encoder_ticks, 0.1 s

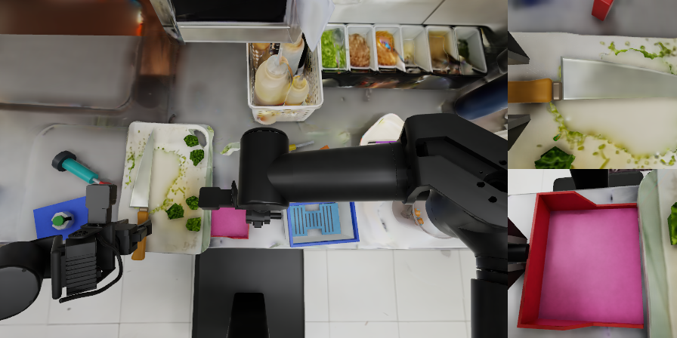R joints -84 -13 112 -100 -87 70 7, 263 -25 33, -26 -2 -97, 97 -3 -26, 18. L joints -24 87 -66 -137 115 23 55, 237 288 49, 21 0 -98, -2 -100 0, 51. Camera 293 -6 707, 14 -1 -99, 0 -100 1
1091,1900,3321,905,1063,2844,2129,18,1780,3039,1300,490,3361,2313,2679,51

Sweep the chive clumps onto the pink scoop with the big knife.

1091,1900,3321,905,1063,2844,2129,0,1784,3031,1296,500,3355,2313,2676,52
